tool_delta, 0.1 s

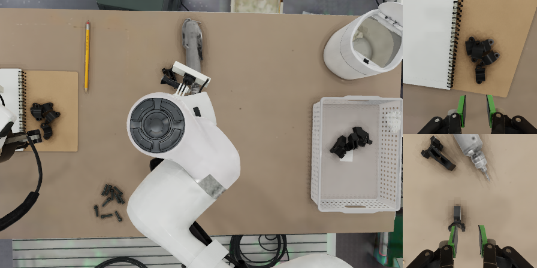R -34 706 -5, 0 100 0, 90 0 -43, 34. L -361 714 -46, 1 100 0, 98 -1 20, 31. Camera 803, 6 100 -5, 100 -6 0

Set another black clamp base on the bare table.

R522562498500499490501 L500500500500500500501
